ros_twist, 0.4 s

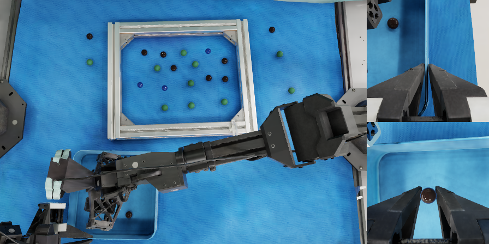R -175 185 47, -24 47 -85, 96 -1 -27, 14. L -258 193 62, 0 -73 -68, -100 0 0, 3. Camera -159 11 791, 21 -3 -98, 2 -100 3

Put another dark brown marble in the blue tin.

right_twist: {linear: {x: -0.002, y: 0.000, z: -0.028}, angular: {x: -0.01, y: 0.00, z: 0.00}}
right_gripper: {position: 0.000}
left_twist: {linear: {x: 0.000, y: 0.000, z: 0.000}, angular: {x: 0.00, y: 0.00, z: 0.00}}
left_gripper: {position: 0.000}
